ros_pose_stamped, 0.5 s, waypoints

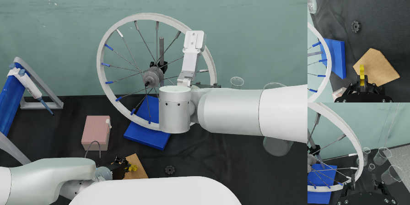R 573 -86 317, 79 -33 -52, -27 -94 19, 39. L 477 141 51, 64 -31 -70, -67 23 -71, 9. Camera -8 4 890, 67 6 -74, 5 -100 -3
right_pose: {position: {x: 0.5731, y: -0.0862, z: 0.3166}, orientation: {x: 0.869, y: -0.075, z: 0.465, w: 0.151}}
right_gripper: {position: 0.0393}
left_pose: {position: {x: 0.4768, y: 0.1408, z: 0.0506}, orientation: {x: -0.522, y: 0.762, z: -0.335, w: 0.188}}
left_gripper: {position: 0.0089}

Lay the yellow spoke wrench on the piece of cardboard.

right_pose: {position: {x: 0.5732, y: -0.0865, z: 0.3167}, orientation: {x: 0.869, y: -0.076, z: 0.465, w: 0.150}}
right_gripper: {position: 0.0401}
left_pose: {position: {x: 0.4759, y: 0.1406, z: 0.0383}, orientation: {x: -0.527, y: 0.757, z: -0.339, w: 0.184}}
left_gripper: {position: 0.0000}
